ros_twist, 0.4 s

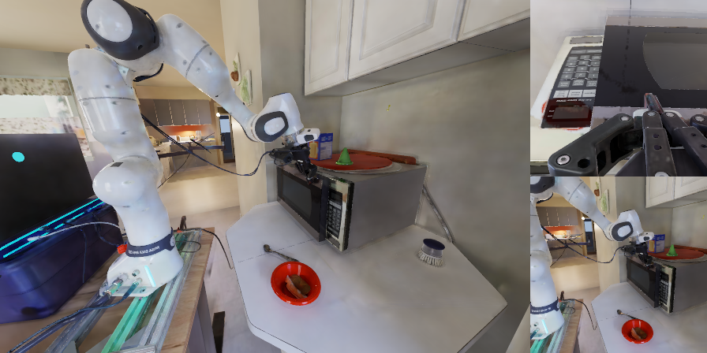R 570 108 278, 37 8 -93, -23 97 -1, 0. Camera 298 -511 493, 13 95 -28, 99 -15 -4

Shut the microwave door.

twist: {linear: {x: 0.032, y: 0.006, z: -0.001}, angular: {x: 0.00, y: 0.01, z: 0.00}}
gripper: {position: 0.000}
